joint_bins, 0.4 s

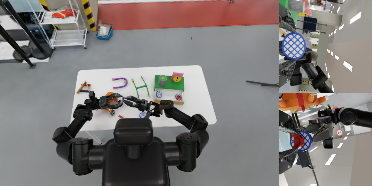R joints -38 -37 68 -80 40 -35 -29, 429 72 209, 29 94 18, 18 -24 95, 34. L joints -27 42 -48 -72 63 -19 -75, 422 92 212, 3 -98 19, -99 0 15, 62. Camera -96 -15 1280, 47 -2 -88, -3 -100 0

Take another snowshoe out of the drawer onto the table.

127 129 128 130 128 125 128 122 128 127 128 129 128 128 128 56
